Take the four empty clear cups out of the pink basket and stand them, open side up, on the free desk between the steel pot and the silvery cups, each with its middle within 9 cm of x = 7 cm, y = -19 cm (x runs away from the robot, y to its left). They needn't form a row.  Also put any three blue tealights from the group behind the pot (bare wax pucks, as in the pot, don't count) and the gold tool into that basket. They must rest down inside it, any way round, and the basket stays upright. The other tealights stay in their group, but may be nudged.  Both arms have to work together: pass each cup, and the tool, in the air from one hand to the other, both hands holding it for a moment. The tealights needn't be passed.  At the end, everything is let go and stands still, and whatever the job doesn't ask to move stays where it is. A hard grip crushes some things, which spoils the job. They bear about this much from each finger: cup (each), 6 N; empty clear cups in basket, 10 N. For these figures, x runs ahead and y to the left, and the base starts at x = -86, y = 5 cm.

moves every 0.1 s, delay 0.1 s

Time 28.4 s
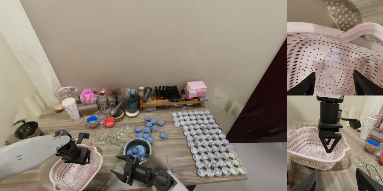C540 R463657317407509535533479592054e580658211 L422679327510599509598491482055e363577241 E500540

L501511501
L502511501
L502509500
L501507501
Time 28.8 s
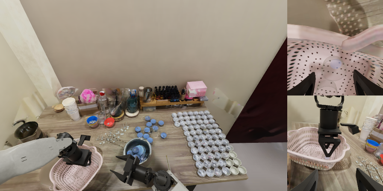C540 R463657317407509535533479592054e580658211 L422683327510599508598491482055e364579242 E500540

L500506501
L501507501
L502508500e503509501
L501505500e502507500
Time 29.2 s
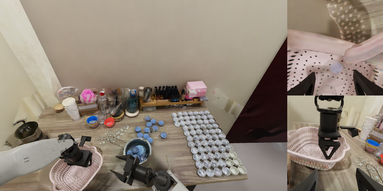C540 R463657317407509535533479592054e580658211 L422685328510599509598492482055e364580243 E500540

L501504498
L499502499
hold
hold
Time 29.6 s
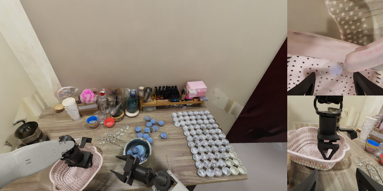C540 R463657317407509535533479592054e580658211 L422687327510599508598491482055e365581243 E500540

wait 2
L501499501500500500482
L500500500500500500482
L500500500500500500490
hold
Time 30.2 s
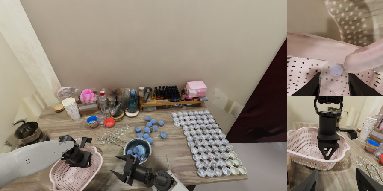C540 R463657317407509535533479592054e580658211 L423687327510599508598491482039e365581243 E500540

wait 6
L500497501
L500495501501500500500
L500491502503500500500
L500489502504500500500
L499486502504500500500
